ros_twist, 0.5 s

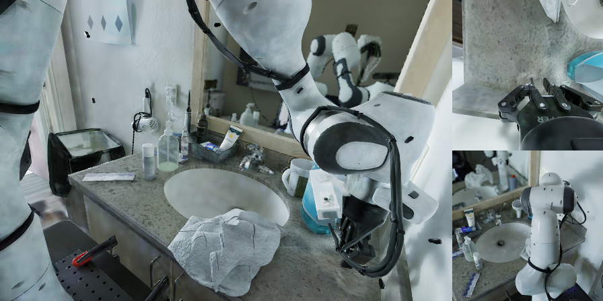R 421 -440 38, 7 -4 -100, 95 31 6, 31. Camera -35 -369 403, 80 45 -39, 53 -84 11

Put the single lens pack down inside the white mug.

twist: {linear: {x: 0.016, y: -0.010, z: 0.004}, angular: {x: 0.10, y: -0.44, z: -0.58}}
gripper: {position: 0.000}
